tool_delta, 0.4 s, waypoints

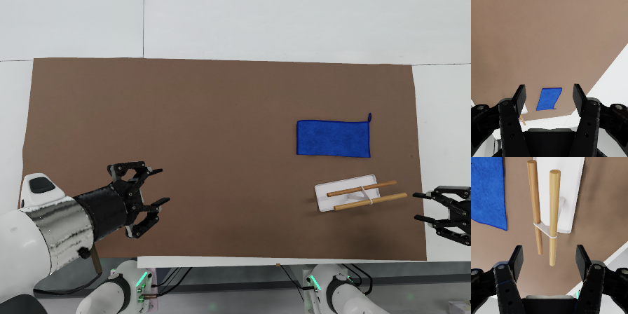R 514 530 -93, -45 89 11, 18 21 -96, 64. L -164 426 -28, 38 89 27, -18 -21 96, 65. Camera 752, 1 100 9, 100 -1 0

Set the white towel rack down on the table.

done
